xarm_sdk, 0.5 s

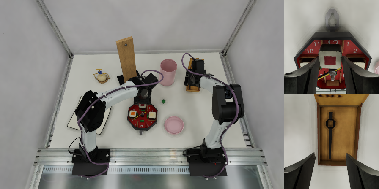R 438 -286 54, 62 -8 -78, -13 -99 0, 54. L 280 27 89, 30 -2 -95, -9 -100 -1, 41. Camera -160 2 970, 49 3 -87, 0 -100 -3
right.set_servo_cartesian([438.2, -285.5, 54.5, 179.7, -38.5, -7.3])
right.set_gripper_position(534)
left.set_servo_cartesian([280.5, 26.9, 89.0, -179.5, -17.7, -5.3])
left.set_gripper_position(400)

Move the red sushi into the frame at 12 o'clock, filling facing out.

right.set_servo_cartesian([439.2, -286.2, 56.5, 179.5, -38.8, -7.1])
right.set_gripper_position(541)
left.set_servo_cartesian([283.1, 22.0, 81.8, -179.8, -18.1, -5.3])
left.set_gripper_position(0)
